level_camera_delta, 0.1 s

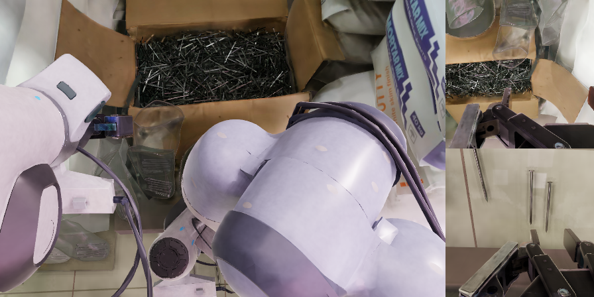R -87 981 113, -1 99 16, -99 0 -10, 36. L -202 529 252, -1 89 46, -100 0 -3, 88. Camera 1030, 1 93 37, 100 -1 0

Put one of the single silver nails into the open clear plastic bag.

R500500500500500500499
